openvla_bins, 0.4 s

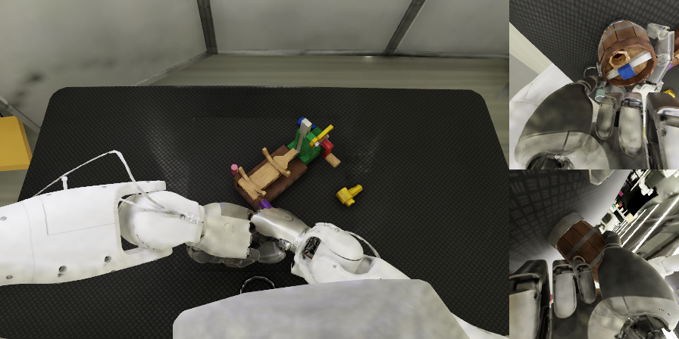R -53 149 736, -84 39 37, 22 88 -42, 82, tips -53 -51 202, -51 -148 201, -18 -77 99, 1 -78 93, 19 -85 82. L -38 165 670, 1 42 91, 96 -25 10, 0, tips -38 94 188, -39 99 189, -21 74 101, -1 77 95, 18 83 84. Camera 786, 0 -42 -91

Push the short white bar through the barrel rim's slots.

128 128 128 128 128 128 105 128 128 128 128 128 128 128 128 128 128 128 128 128 128 128 127 125 130 128 128 128 0 128 128 128 128 128 128 128 128 128 128 128 128 128 128 128
